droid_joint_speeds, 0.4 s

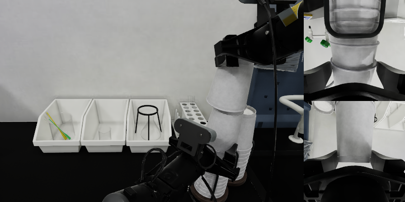R joints 10 101 -116 1 53 0, 493 -202 386, 83 16 -53, -19 98 1, 66. L joints -45 138 -106 -1 -25 0, 485 -189 187, 71 -71 -1, 71 71 1, 83. Camera 96 -13 488, 90 -4 -44, -4 -100 2

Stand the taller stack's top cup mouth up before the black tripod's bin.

[0.00, 0.00, 0.00, 0.02, 0.00, 0.00, 0.26, 0.00, 0.00, 0.00, 0.00, 0.00, 0.00, 0.06]
